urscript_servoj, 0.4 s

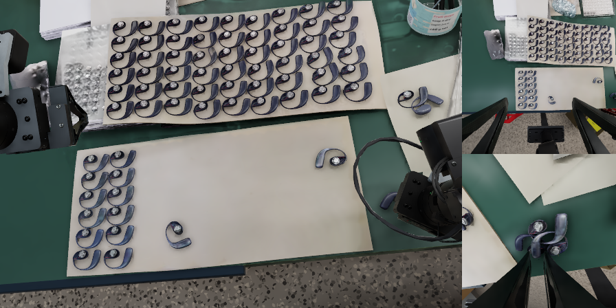R joints 12 66 27 -37 -9 42, 189 -181 26, 20 21 -96, -45 -85 -28, 22. L joints 13 76 97 -84 7 11, 271 292 311, 47 -2 -88, -1 -100 2, 98. Camera 7 -22 732, 41 16 -90, -4 -98 -20
servoj([0.2141, 1.1569, 0.4779, -0.6499, -0.1630, 0.7290]) # right
rq_move(198) # right
servoj([0.2299, 1.3344, 1.6981, -1.4664, 0.1233, 0.2006]) # left
rq_move(0) # left

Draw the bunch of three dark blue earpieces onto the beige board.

servoj([0.2209, 1.1472, 0.4647, -0.6263, -0.1672, 0.7280]) # right
rq_move(201) # right
